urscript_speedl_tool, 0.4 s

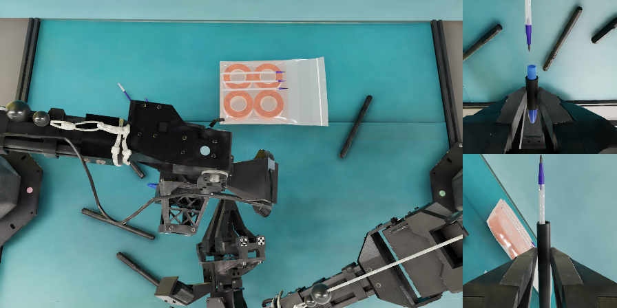R -11 696 134, -9 -8 99, 49 -87 -2, 9. L -98 637 146, -39 92 3, -6 0 -100, 6. Camera 801, 0 95 30, 100 0 0

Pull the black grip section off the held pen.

speedl(in_tool([-0.019, 0.009, -0.003, 0.03, 0.01, -0.23]), a=5) # right
rq_move(255) # right
speedl(in_tool([0.044, -0.147, 0.062, -0.01, 0.34, -0.03]), a=5) # left
rq_move(255) # left
